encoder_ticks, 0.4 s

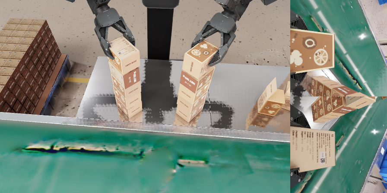R joints -54 -66 37 -134 -117 61 -38, 423 -109 323, 52 48 -70, 68 -74 0, 69. L joints -61 77 -45 -135 112 58 25, 422 164 322, 55 -45 -71, -64 -77 -1, 68. Camera 1001 39 859, -60 -7 -80, -10 99 -2
1429,1297,2468,528,715,2744,1615,69,1351,2928,1537,518,3318,2702,2337,68

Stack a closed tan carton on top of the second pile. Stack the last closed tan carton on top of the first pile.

1449,1292,2466,521,746,2736,1638,95,1367,2933,1532,512,3291,2690,2319,95
